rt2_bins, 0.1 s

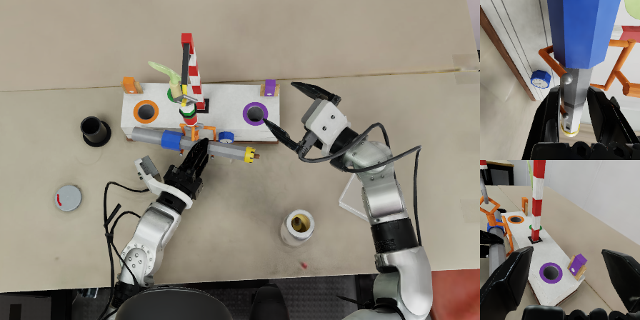R 397 -119 189, 63 76 -18, 78 -60 19, 70. L 355 13 95, 89 -44 -13, 13 -2 99, 26. Camera 79 -54 924, 29 0 -96, 1 -100 0

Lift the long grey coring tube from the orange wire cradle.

0 128 128 128 128 128 128 44 128 128 128 128 128 128 255
